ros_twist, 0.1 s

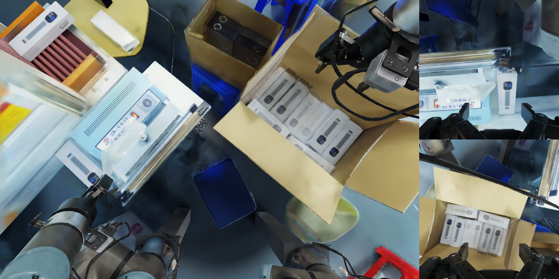R 543 -183 368, 0 0 -100, 44 90 0, 88. L 262 406 228, 29 33 -90, -74 67 0, 88. Camera 343 73 780, 14 3 -99, 5 -100 -2

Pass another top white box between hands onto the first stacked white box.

right_twist: {linear: {x: 0.000, y: 0.000, z: 0.000}, angular: {x: 0.00, y: 0.00, z: 0.00}}
right_gripper: {position: 0.088}
left_twist: {linear: {x: -0.003, y: 0.001, z: -0.004}, angular: {x: 0.00, y: 0.00, z: 0.00}}
left_gripper: {position: 0.088}
